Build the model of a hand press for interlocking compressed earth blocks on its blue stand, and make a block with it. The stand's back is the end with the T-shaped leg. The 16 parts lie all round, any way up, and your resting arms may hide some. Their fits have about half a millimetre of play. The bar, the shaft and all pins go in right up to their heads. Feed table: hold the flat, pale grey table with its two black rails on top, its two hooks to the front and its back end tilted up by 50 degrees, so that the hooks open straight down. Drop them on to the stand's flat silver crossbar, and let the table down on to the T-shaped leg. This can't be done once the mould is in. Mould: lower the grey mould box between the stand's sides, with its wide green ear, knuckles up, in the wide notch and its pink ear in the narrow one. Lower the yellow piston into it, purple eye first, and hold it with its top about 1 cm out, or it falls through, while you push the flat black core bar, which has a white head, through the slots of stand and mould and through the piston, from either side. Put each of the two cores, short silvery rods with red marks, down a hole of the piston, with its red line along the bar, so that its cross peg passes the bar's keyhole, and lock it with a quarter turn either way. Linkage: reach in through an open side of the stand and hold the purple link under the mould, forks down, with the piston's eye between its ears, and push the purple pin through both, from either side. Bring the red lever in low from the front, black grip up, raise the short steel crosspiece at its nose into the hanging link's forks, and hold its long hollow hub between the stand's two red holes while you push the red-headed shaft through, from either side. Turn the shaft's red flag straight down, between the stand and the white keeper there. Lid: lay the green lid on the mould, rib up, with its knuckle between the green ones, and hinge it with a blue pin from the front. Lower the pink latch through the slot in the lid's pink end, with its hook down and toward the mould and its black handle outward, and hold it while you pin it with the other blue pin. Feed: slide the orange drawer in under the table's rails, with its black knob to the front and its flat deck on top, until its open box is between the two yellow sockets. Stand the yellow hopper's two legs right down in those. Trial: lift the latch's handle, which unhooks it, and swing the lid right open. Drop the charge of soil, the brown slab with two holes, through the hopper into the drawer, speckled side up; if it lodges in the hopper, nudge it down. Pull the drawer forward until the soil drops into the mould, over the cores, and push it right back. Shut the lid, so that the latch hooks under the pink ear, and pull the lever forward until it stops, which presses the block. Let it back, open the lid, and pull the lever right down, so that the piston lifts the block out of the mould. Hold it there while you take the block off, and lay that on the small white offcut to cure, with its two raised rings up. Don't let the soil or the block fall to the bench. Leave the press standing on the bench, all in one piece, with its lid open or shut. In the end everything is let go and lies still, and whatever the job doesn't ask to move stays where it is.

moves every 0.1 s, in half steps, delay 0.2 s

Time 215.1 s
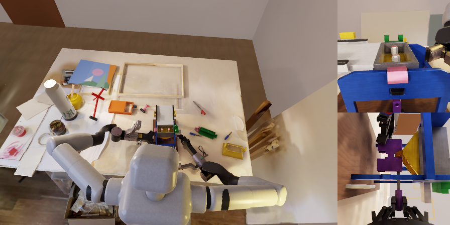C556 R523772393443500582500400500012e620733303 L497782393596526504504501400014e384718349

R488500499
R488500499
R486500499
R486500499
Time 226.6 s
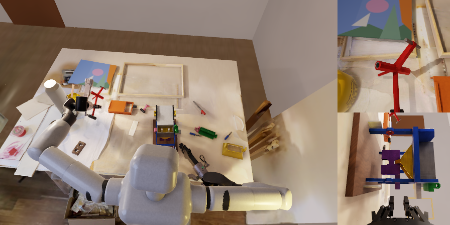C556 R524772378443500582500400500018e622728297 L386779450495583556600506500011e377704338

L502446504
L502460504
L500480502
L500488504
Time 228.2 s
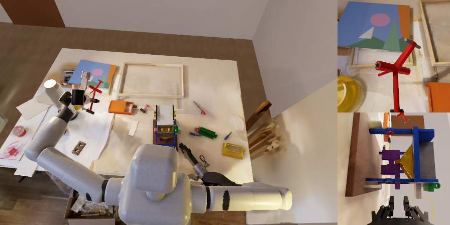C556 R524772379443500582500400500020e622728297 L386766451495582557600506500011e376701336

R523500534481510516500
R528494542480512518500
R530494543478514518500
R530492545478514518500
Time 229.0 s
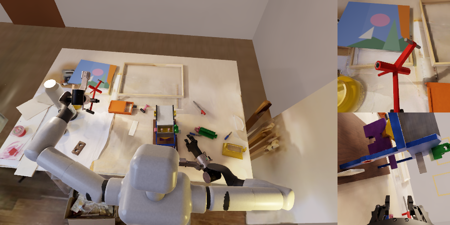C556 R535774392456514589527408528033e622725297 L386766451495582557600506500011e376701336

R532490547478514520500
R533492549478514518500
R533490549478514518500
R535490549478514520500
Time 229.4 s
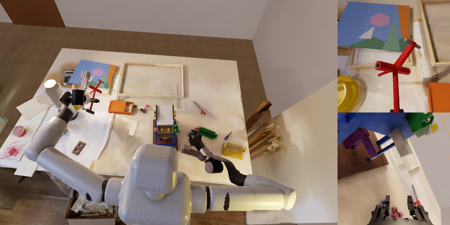C556 R540774399462524589542418540033e623723297 L386766451495582557600506500011e376701336

R533490549478514520500
R533492549478514518500
R533490549478514518500
R535490549478514520500
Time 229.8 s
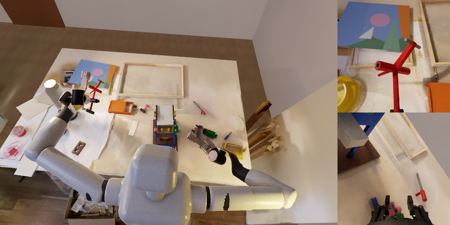C556 R548774409467537587559436550033e623722299 L386766451495582557600506500011e376701336

R535490551478516520500
R535492551478516518500
R531490551478514520500
R533490551476514520500
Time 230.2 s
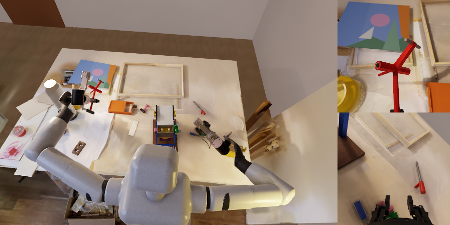C556 R555775418470549582572456553033e622724303 L386766451495582557600506500011e376701336

R535490551476516520500
R530488547480514518500
R526490542483512516500
R521492534485510513500
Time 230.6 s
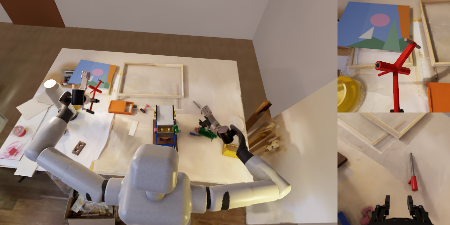C556 R561775427470559575583477551033e620726309 L386766451495582557600506500011e376701336

R516494527489508511500
R512494523491506509500
R510494519493504507500
R508494517494504505500
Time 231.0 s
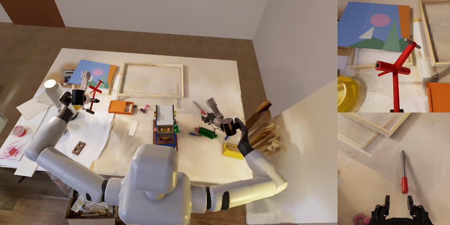C556 R565774432470564570588490547033e619728314 L386766451495582557600506500011e376701336

R507494515494504505500
R505496510496502504500
R505494512496502504500
R505496512494504505500
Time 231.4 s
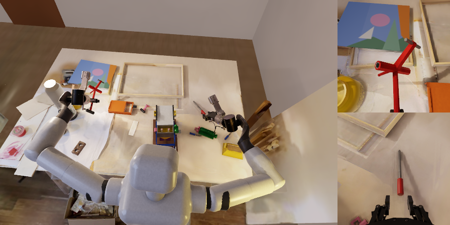C556 R567774435469567568589495545033e618728317 L386766451495582557600506500011e376701336

R505494512496504504500
R503496506
hold
hold
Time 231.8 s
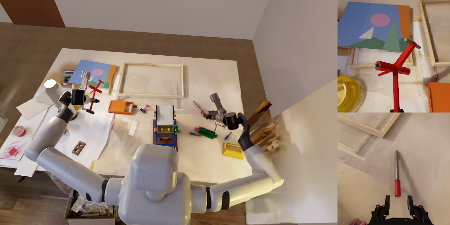C556 R568774436469568567590499543033e617729318 L386766451495582557600506500011e376701336

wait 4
R497502506
R495508511
R490520519
R486528525
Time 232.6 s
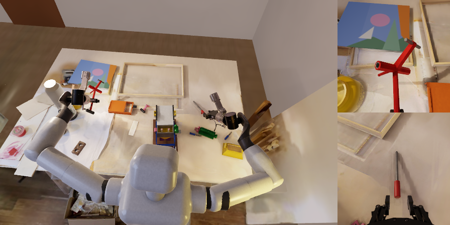C556 R568774437469567567590499543033e617729319 L386766451495582557600506500011e376701336

R484532526
R486532525
R488528521
R490524517
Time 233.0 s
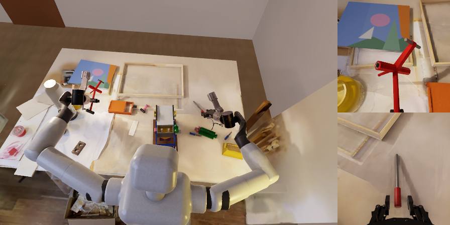C556 R565778442469567567590499543033e614731323 L386766451495582557600506500011e376701336

R495518511500500502491
R497514506500500502491
R500510502498500500493
R498508500
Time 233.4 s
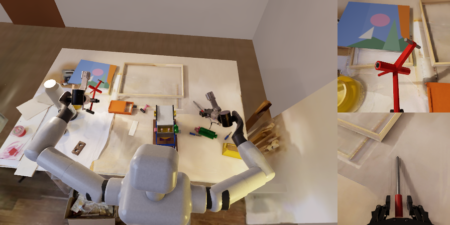C556 R564781445468567567590500543028e612733327 L386766451495582557600506500011e376701336

R502504498500500498481
R502502500500500498481
R502502500500500500489
R502502500500500500493
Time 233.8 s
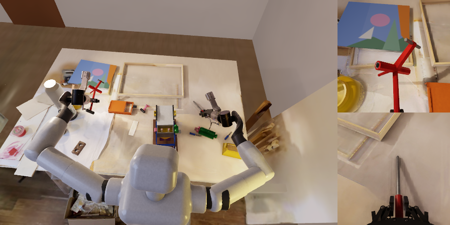C556 R563782446468567567590500543015e612734327 L386766451495582557600506500011e376701336

R502504498500500500493
R502504498500500500493
R502500498
R500496498
R500482498
R502470500
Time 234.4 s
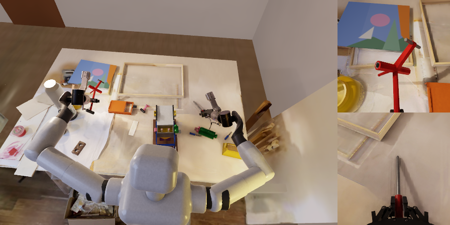C556 R563782445468567567590500543013e612733327 L386766451495582557600506500011e376701336

R502452504
R502444502
R500450502
R502462502
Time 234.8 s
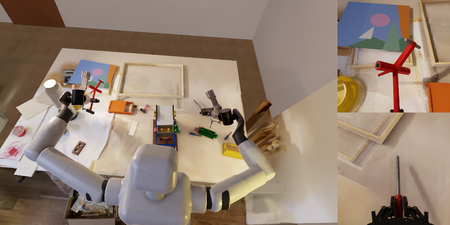C556 R563776445468568566590500543014e612732327 L386766451495582557600506500011e376701336

R502482500
R502492502
hold
hold
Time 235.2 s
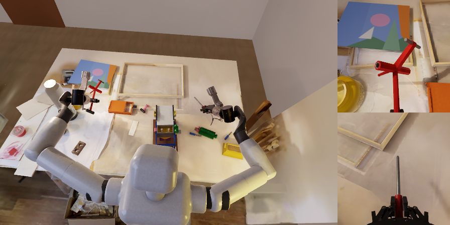C556 R563770445468567567590500543014e612730327 L386766451495582557600506500011e376701336

L498498502502500502490e500500498
L495494509505502508490e498502498
L489490515509504513490e500502498
L490482523514506519490e500502498
L489474529518508526490e498502498
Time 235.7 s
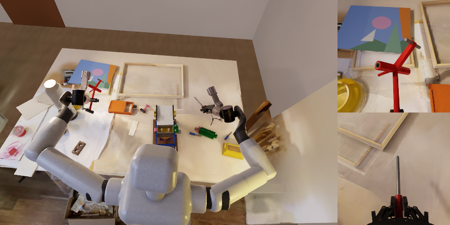C556 R563770445468567567590500543014e612730327 L385765452492580560600510500011e376701336

L491462537523510530490e498504500
L500452542527512532490e498504500
L508438545533516535490e498506498
L524426546537520537490e498506498
